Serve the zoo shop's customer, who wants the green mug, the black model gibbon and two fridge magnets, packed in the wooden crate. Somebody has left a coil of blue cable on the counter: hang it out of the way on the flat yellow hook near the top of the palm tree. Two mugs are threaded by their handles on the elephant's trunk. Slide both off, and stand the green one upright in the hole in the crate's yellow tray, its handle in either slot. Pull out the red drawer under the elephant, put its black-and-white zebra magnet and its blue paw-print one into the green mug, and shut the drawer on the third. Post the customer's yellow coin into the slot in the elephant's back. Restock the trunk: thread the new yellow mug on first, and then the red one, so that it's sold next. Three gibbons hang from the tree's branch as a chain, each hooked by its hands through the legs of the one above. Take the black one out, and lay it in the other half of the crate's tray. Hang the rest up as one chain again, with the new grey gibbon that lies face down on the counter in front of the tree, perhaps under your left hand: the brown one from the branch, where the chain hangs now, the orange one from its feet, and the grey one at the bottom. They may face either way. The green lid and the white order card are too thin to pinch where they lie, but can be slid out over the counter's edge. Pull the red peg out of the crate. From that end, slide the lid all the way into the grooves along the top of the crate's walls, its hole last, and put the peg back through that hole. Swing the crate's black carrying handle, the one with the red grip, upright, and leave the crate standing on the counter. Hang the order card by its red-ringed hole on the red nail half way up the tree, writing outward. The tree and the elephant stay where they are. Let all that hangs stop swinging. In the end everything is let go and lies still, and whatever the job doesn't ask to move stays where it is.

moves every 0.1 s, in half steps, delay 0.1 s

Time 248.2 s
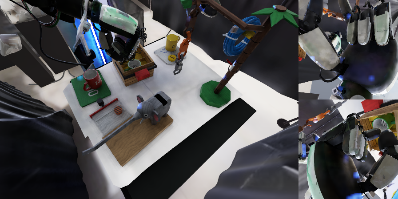C560 R481578331500599510400500498000 L547549348490574434475434429033

R438518441478474497500
R438524441478474497500
R456520465494488499500
R458524461490486499500
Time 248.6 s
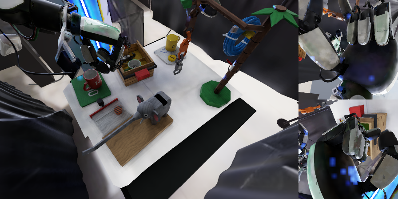C560 R471582321501600495402500479000 L547549348490574434475434429033

R457530457484480498500
R456530465488484501500
R462530465490488501500
R469530472490488499500
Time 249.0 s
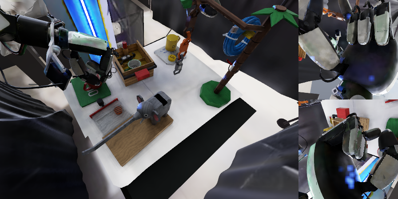C560 R463587314504599484406498466000 L547549348490574434475434429033

R471530476492490499500
R476526483494492499500
R485518490498494500500
R493518495
